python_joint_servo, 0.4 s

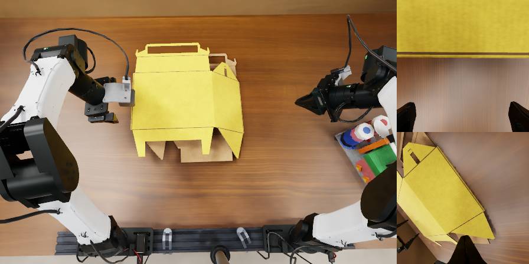R joints -20 101 78 -63 -41 24, 348 -249 153, 24 62 -75, -59 -52 -62, 0. L joints 10 114 88 -67 14 97, 363 262 91, -1 -26 -97, -100 -2 1, 77. Camera 61 29 791, 31 -1 -95, -2 -100 0
right.servo_j([-0.341, 1.765, 1.354, -1.104, -0.713, 0.416])
right.gripper.move(0.000)
left.servo_j([0.172, 1.990, 1.536, -1.162, 0.248, 1.698])
left.gripper.move(0.077)

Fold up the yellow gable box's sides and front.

right.servo_j([-0.230, 1.968, 1.351, -1.041, -0.805, 0.043])
left.gripper.move(0.078)
